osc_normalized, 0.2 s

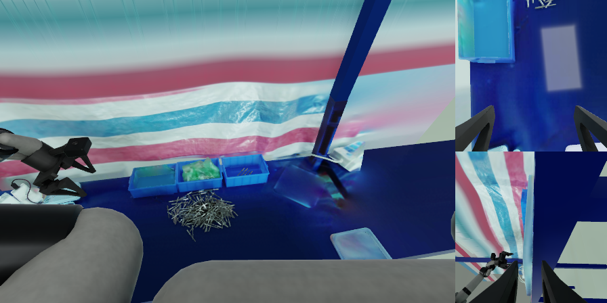R 223 -349 2, 80 59 2, 3 0 -100, 21. L 416 426 150, 5 -46 -88, -99 -11 0, 73. Base. Camera 63 62 618, 70 0 -71, -1 -100 0

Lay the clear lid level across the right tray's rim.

[0.037, 0.009, 0.008, -0.009, -0.008, -0.003, 0.55, 0.000, 0.000, 0.000, 0.000, 0.000, 0.000, -0.64, 0.000, 0.000, 0.000]
